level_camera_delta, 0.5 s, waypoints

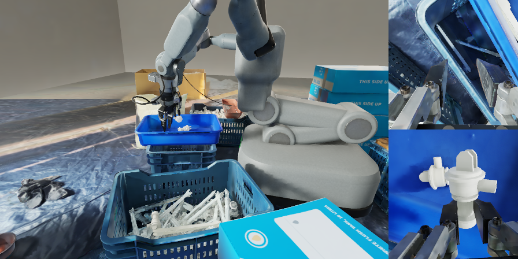R -99 407 1219, 18 98 -6, -93 15 -35, 18. L -125 350 911, -9 97 22, 52 -14 84, 32. Camera 727, 0 37 93, 100 0 0

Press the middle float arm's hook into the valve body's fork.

R439507500499534494482 L534512605501468514496
